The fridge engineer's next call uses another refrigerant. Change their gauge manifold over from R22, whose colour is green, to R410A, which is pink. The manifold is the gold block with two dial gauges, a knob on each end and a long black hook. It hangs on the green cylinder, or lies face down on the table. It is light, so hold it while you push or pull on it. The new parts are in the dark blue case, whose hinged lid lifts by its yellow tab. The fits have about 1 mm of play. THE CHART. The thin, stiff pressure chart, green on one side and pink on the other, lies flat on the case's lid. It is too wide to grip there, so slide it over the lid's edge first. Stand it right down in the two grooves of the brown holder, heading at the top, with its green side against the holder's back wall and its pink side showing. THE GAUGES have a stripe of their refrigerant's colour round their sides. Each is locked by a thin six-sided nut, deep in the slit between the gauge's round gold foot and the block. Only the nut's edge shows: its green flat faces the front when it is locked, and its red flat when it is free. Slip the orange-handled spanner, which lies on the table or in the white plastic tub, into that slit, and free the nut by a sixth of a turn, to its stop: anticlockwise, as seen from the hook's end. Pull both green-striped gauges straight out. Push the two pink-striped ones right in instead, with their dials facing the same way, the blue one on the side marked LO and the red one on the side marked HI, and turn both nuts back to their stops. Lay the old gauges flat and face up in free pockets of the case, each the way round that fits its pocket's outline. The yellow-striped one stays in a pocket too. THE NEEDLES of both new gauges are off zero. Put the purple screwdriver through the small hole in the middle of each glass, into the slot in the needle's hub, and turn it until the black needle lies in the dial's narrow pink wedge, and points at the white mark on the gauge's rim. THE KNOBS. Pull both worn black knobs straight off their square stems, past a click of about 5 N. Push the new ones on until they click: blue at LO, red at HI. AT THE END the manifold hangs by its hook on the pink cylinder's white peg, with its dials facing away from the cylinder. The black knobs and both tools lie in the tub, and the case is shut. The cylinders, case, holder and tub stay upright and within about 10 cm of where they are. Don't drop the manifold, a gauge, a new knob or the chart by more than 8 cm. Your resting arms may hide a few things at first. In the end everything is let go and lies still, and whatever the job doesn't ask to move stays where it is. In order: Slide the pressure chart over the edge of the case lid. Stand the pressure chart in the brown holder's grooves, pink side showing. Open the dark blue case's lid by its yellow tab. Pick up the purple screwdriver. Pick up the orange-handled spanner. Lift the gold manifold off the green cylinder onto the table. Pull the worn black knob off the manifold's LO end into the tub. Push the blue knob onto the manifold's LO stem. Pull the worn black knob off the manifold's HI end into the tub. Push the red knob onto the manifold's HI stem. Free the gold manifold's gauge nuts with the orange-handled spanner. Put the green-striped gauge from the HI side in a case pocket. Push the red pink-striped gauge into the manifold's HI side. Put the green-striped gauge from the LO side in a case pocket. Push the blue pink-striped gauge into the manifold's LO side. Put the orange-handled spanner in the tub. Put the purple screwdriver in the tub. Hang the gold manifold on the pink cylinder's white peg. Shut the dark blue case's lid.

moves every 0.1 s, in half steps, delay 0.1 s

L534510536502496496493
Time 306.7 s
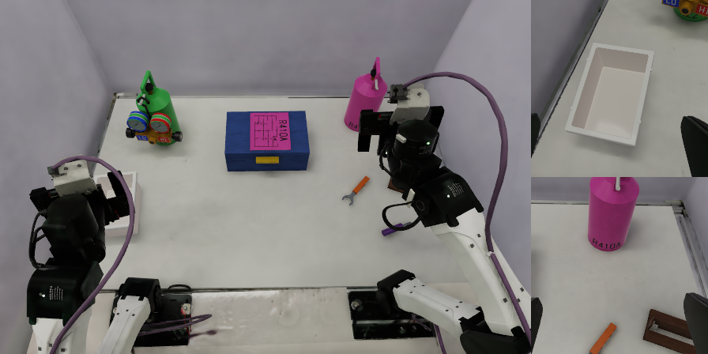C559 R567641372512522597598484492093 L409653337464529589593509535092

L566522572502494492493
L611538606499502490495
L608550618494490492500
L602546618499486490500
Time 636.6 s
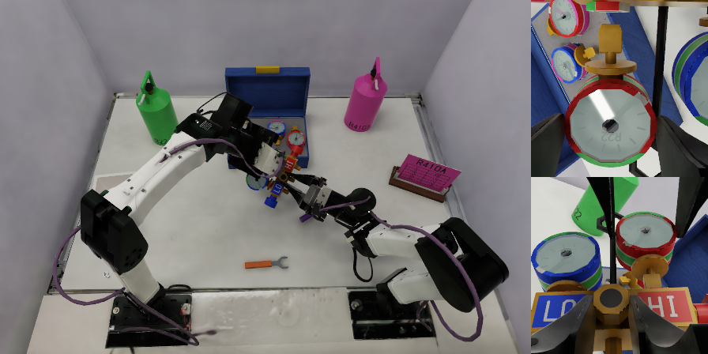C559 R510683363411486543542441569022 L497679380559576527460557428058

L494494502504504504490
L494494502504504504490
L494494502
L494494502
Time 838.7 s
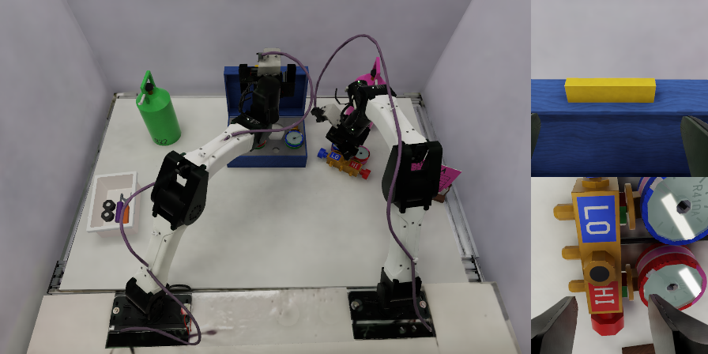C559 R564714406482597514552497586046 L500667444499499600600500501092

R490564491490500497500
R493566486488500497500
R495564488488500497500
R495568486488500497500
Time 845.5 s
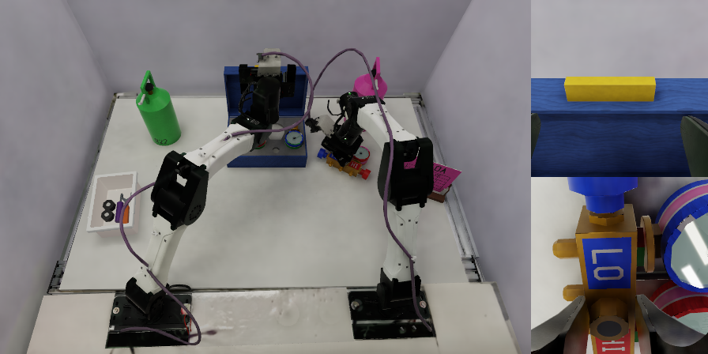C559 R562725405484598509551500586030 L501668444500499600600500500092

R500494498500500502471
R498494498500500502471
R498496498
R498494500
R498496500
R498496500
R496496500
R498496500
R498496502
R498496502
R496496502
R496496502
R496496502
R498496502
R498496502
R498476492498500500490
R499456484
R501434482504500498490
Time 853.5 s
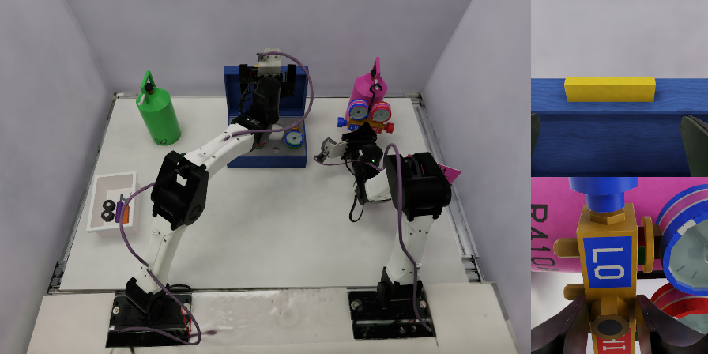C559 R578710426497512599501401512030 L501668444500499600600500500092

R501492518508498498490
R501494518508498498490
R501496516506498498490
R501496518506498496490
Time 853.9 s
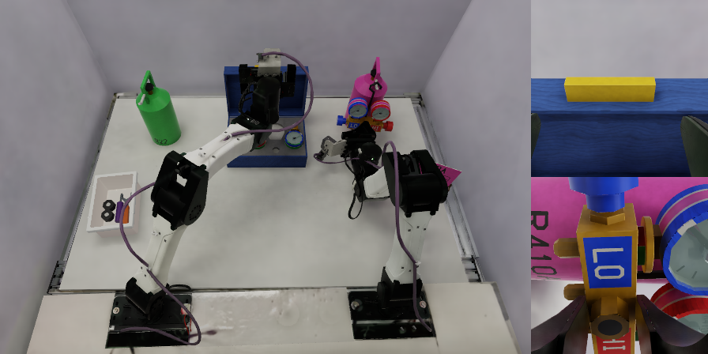C559 R578711429497511599501401511030 L501668444500499600600500500092

R501496512504498496490
R500494506
R500494502
R500494502
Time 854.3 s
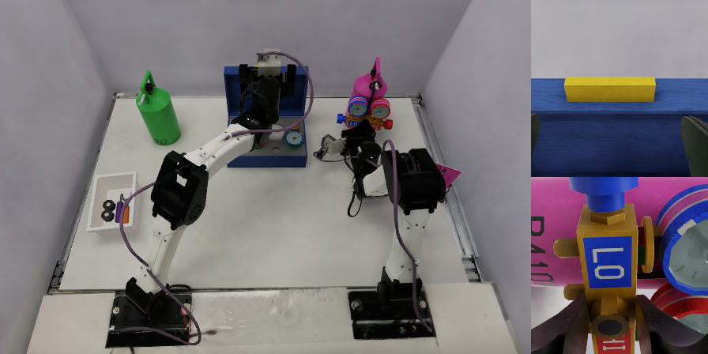C559 R578711431497510600501400510030 L501668444500499600600500500092

R500494502
R500494502
R498494502
R498496500
R498496500
R498496500
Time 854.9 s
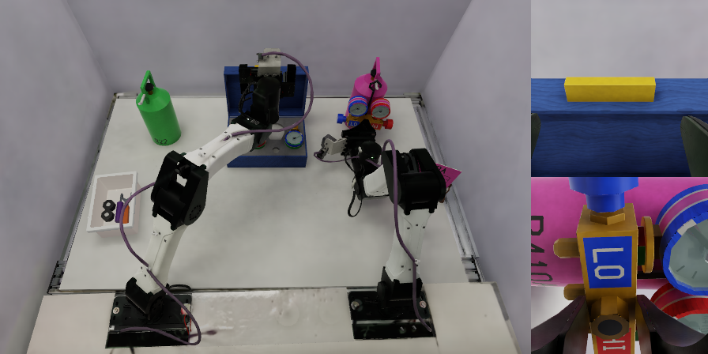C559 R579711431497509600500400509030 L501668444500499600600500500092

R498496500
hold
hold
hold
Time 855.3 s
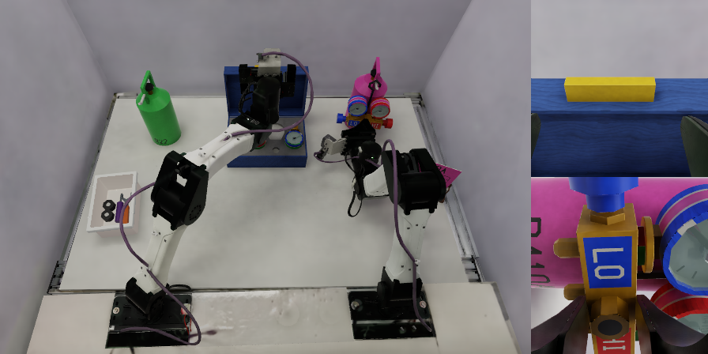C559 R578710431496509600500400509030 L501668444500499600600500500092

hold
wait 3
R502500502504500500490
R504500504508500500490
R504502506508500500490
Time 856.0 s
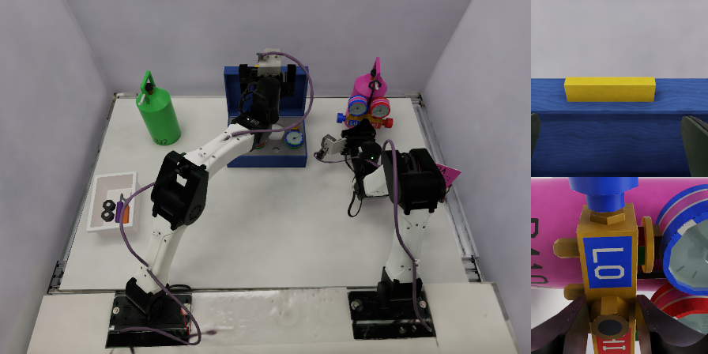C559 R578710431496508600500400508030 L501668444500499600600500500092

R506504508508500500490
R504502506 L502502500
R502500504
L501508518
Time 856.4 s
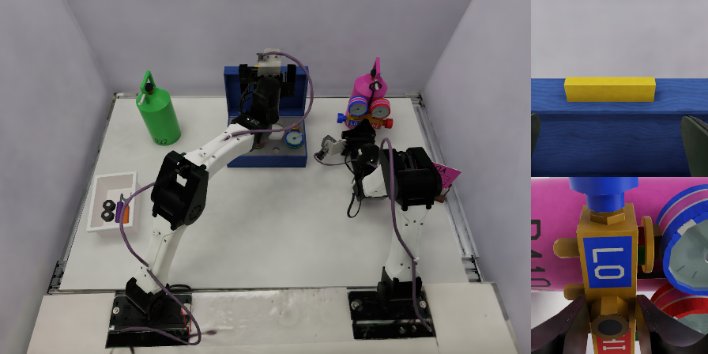C559 R579711432497504600500400504030 L501668444500499600600500500092

L500514536500502502500
R500500502498500500518 L501516548
R502500502498500500518 L499534558
R500500502498500500517 L497556556490500507500
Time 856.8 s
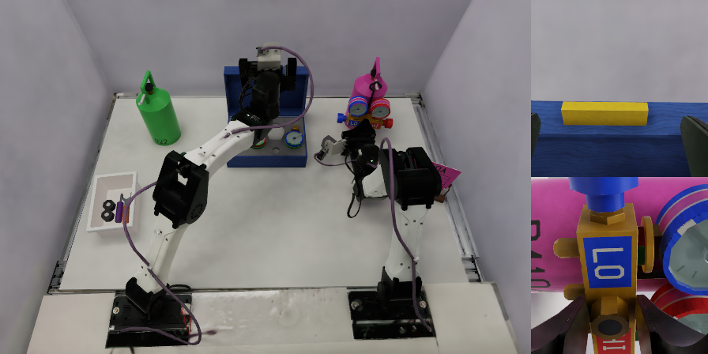C559 R579710432496503600500400503038 L501662447500494600600496500092

R500514498494500500500 L497566548487500509500
R500516498492500500500 L502560542487500509500
R500516498492500500500 L504552538490500507500
R501516486490500501500 L502544530492500506500
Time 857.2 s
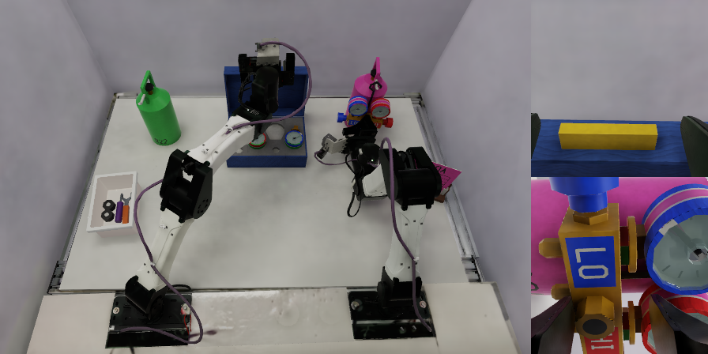C559 R579709433496502600499400502047 L501664453500494600600497500092

R499516474486500501500 L499546522492500506500
R502518464484500501500 L497550516490500507500
R502518454480500501500 L497548514490500505500
R503520446476500503500 L499548514490500505500
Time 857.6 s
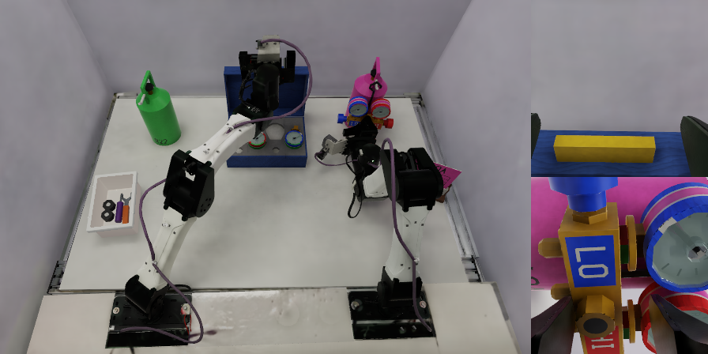C559 R579709431496503600499400503047 L501664454500494600600497500092

R503522438474500503500 L497546514490500505500
R502522430470500504500 L497544512492500506500
R504524430470500504500 L498534508494500506500
R503528438472500504500 L500514504
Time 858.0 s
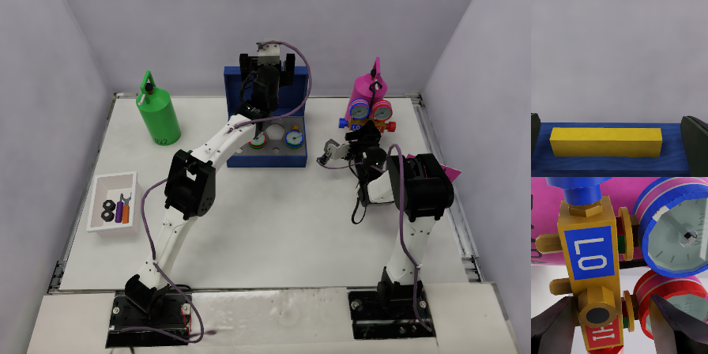C559 R579707423496509600499400509047 L501669456500498600600499500092

R503532446474500505500
R502538454476500505500 L502494498
R502548456474500505500 L502494498
R502550460476500507500 L502494498
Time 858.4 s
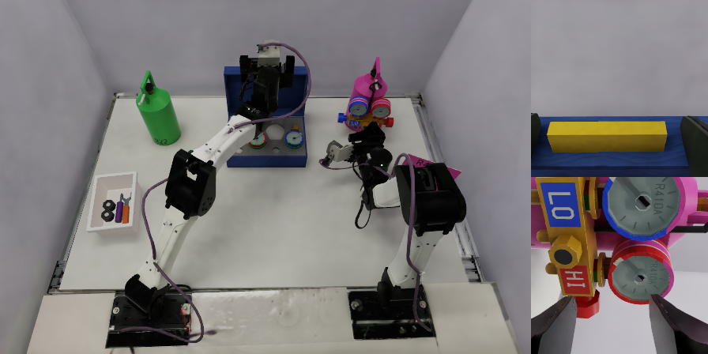C559 R580702418496511599499401510047 L500671456500499600600500500092

R502548462476500507500 L502494498
R500546462478500507500 L502494498
R500544462478500505500 L502494498
R500548464478500505500 L502494500
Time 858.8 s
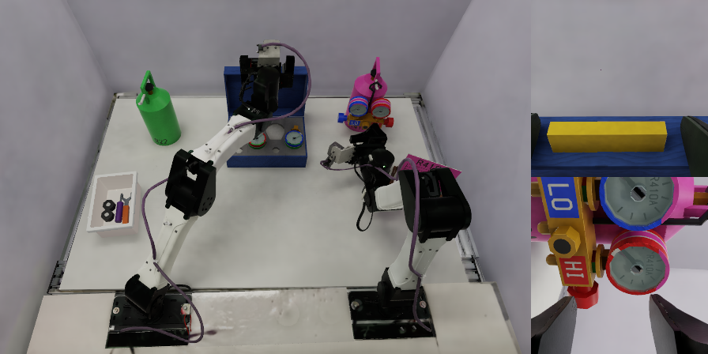C559 R580701416496512599500401512047 L500671456500499600600500500092

R500552470478500505500 L502494498
R499556474478500505500 L502494498
R499558476478500505500 L500494500
R499558476478500505500 L500494500
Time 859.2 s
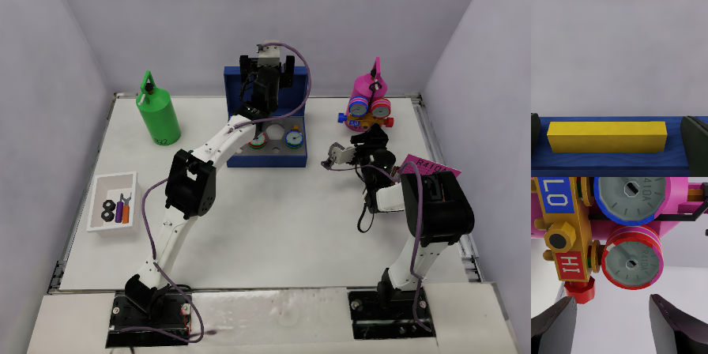C559 R580700415496512599500401512047 L500671456500499600600500500092

R499556478478500505500 L498494500
R499548480482500503500 L500494500
R499532488488500501500 L500494500
R500514494494500502500 L500496500
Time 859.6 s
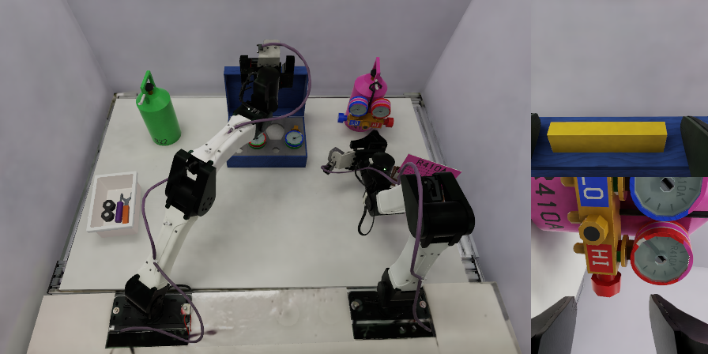C559 R580706412496520598502402520047 L500671456500499600600500500092

L500496500
hold
R500496502
R500496502
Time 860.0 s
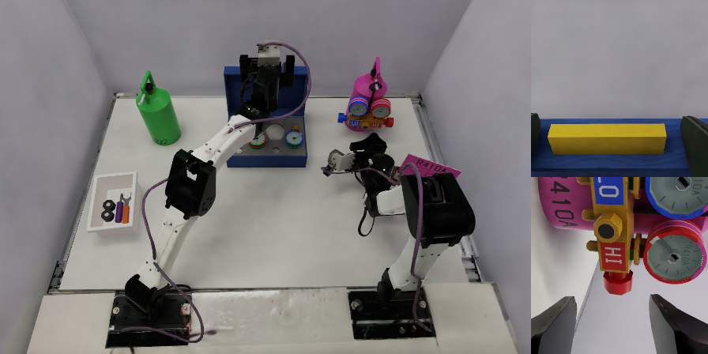C559 R580707411496522597502403522047 L500670456500498600600500500092

R500496502
R500496502
R500496502
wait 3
L500500500500500500495
L500500500500500500495
L500500500500500500492
L500500500500500500492
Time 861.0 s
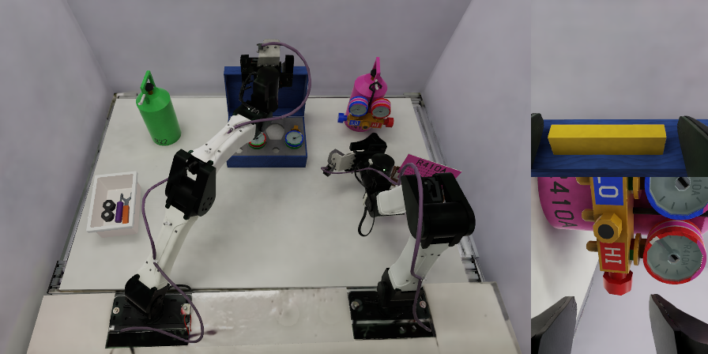C559 R580707411496522597502403522047 L500670456500498600600500500087

L500500500500500500492
L500500500500500500492
L500500500500500500492
L500500500500500500492
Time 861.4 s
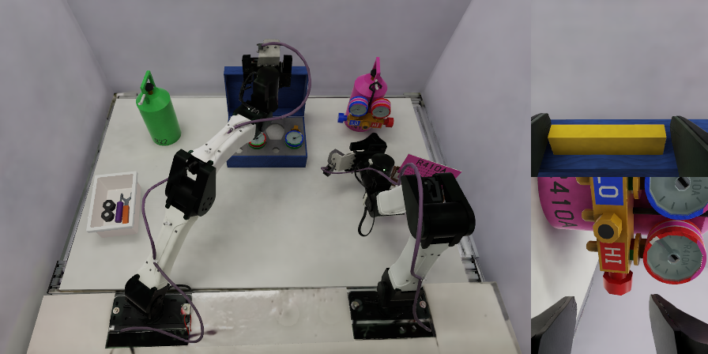C559 R580707411496522597502403522047 L500670456500498600600500500076

L500500500500500500492
L500500500500500500492
L502500500500502498492
L502500500500502498495
